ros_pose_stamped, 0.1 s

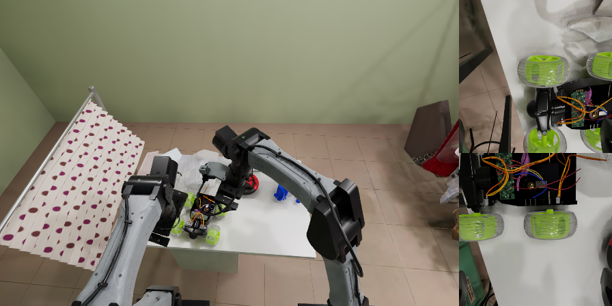R 296 80 145, -5 26 -96, 96 -26 -12, 97. L 209 243 148, 18 9 -98, 95 -27 15, 97. Camera -84 54 788, 65 3 -76, 3 -100 -1
right_pose: {position: {x: 0.2955, y: 0.0800, z: 0.1452}, orientation: {x: -0.792, y: -0.595, z: -0.061, w: 0.121}}
right_gripper: {position: 0.0975}
left_pose: {position: {x: 0.2090, y: 0.2429, z: 0.1476}, orientation: {x: 0.790, y: 0.605, z: 0.101, w: 0.019}}
left_gripper: {position: 0.0972}

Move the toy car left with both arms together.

right_pose: {position: {x: 0.2944, y: 0.0763, z: 0.1459}, orientation: {x: -0.792, y: -0.597, z: -0.058, w: 0.113}}
right_gripper: {position: 0.0982}
left_pose: {position: {x: 0.2077, y: 0.2445, z: 0.1497}, orientation: {x: 0.789, y: 0.605, z: 0.104, w: 0.014}}
left_gripper: {position: 0.0982}
